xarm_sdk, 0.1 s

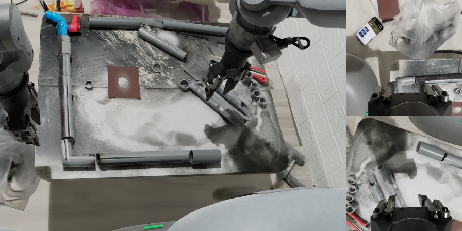R 455 -124 88, -6 -3 -100, -35 94 0, 46. L 343 267 126, 0 -20 -98, 100 0 0, 44. Camera -6 209 841, 46 -25 -85, -12 -97 22
right.set_servo_cartesian([455.3, -123.9, 87.6, -179.7, -3.6, -159.5])
right.set_gripper_position(406)
left.set_servo_cartesian([342.7, 266.9, 126.0, -179.8, 11.6, 89.8])
left.set_gripper_position(389)

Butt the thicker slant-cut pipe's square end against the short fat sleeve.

right.set_servo_cartesian([462.3, -133.9, 88.3, -180.3, -2.2, -150.4])
right.set_gripper_position(415)
left.set_servo_cartesian([342.8, 266.7, 126.1, -179.7, 11.7, 89.8])
left.set_gripper_position(397)
